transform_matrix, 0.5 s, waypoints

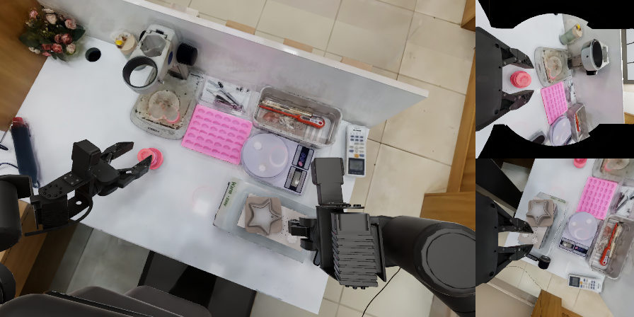R 239 -219 197, 0 0 -100, 34 -94 0, 32. L 272 244 106, 68 -18 -71, -26 -97 0, 62. Camera 239 -54 780, 16 6 -99, 33 -94 0
right matrix: 0.939 0.343 0.000 0.239 0.343 -0.939 0.000 -0.219 0.000 0.000 -1.000 0.197; gripper: 0.032
left matrix: 0.684 -0.260 0.681 0.272 -0.184 -0.966 -0.183 0.244 0.705 0.000 -0.709 0.106; gripper: 0.062

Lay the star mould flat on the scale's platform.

right matrix: 0.955 0.296 -0.002 0.224 0.296 -0.955 0.001 -0.126 -0.001 -0.001 -1.000 0.172; gripper: 0.108
left matrix: 0.685 -0.258 0.681 0.273 -0.183 -0.966 -0.182 0.244 0.705 0.000 -0.709 0.106
